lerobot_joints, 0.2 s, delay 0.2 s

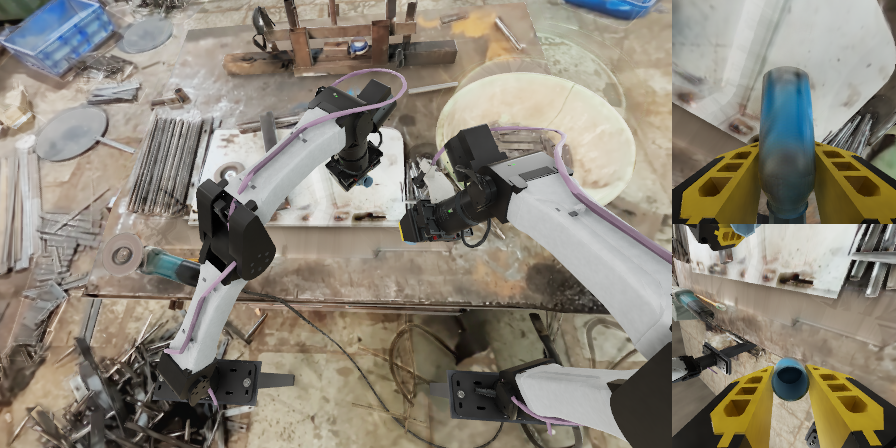R joints 18 86 65 -54 -28 8, 268 -120 150, 7 52 -85, 26 -84 -48, 31. L joints -37 142 140 -77 -7 -79, 427 -7 110, 22 -2 -98, 66 -73 16, 39. Camera 14 -36 700, 44 11 -89, 5 -99 -9
{"right_j1.pos": 18.5, "right_j2.pos": 85.8, "right_j3.pos": 64.8, "right_j4.pos": -54.0, "right_j5.pos": -27.9, "right_j6.pos": 8.1, "right_grip.pos": 33, "left_j1.pos": -36.7, "left_j2.pos": 142.0, "left_j3.pos": 139.7, "left_j4.pos": -76.9, "left_j5.pos": -6.5, "left_j6.pos": -78.9, "left_grip.pos": 41}

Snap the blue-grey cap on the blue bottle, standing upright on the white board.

{"right_j1.pos": 12.4, "right_j2.pos": 92.2, "right_j3.pos": 77.1, "right_j4.pos": -68.3, "right_j5.pos": -44.7, "right_j6.pos": 17.6, "right_grip.pos": 0, "left_j1.pos": -29.9, "left_j2.pos": 140.5, "left_j3.pos": 139.0, "left_j4.pos": -79.7, "left_j5.pos": 14.5, "left_j6.pos": -84.6, "left_grip.pos": 0}
